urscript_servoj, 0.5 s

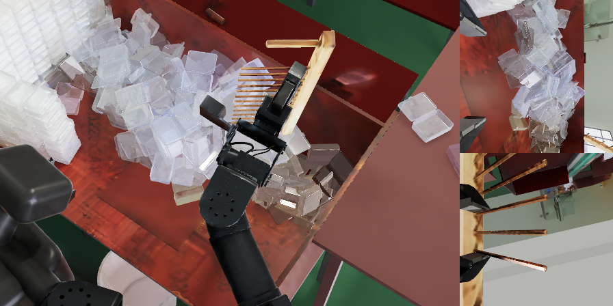R joints -77 -61 56 -127 0 51 4, 587 -217 625, 95 21 25, -19 -25 95, 61. L joints 72 13 7 -150 10 5 -1, 248 233 152, 94 -14 -31, -15 -99 -1, 107. Camera -42 -631 1457, 41 38 -83, 69 -73 0
servoj([-1.3433, -1.0689, 0.9834, -2.2248, 0.0069, 0.8845, 0.0763]) # right
rq_move(110) # right
servoj([1.2539, 0.2216, 0.1244, -2.6118, 0.1665, 0.0944, -0.0213]) # left
rq_move(0) # left

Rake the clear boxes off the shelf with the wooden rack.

servoj([-1.5430, -1.0080, 1.2138, -1.7612, 0.4396, 0.4910, 0.0756]) # right
rq_move(209) # right
